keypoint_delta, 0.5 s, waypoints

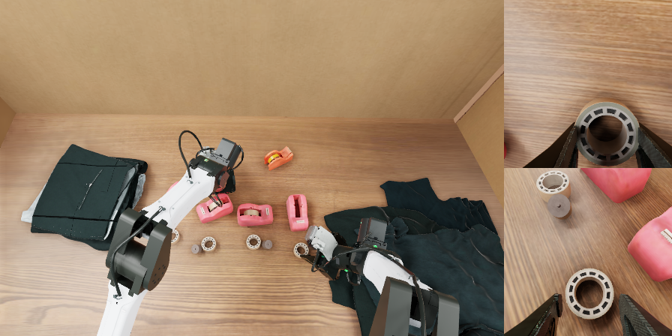R 165 854 227, -66 67 35, 48 2 88, 45. L -93 874 433, -7 93 35, 99 2 13, 41. Camera 889, 1 87 49, 100 -2 0

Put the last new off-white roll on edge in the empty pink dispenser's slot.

R496447509505502508499505490 L498410488516477536527489542
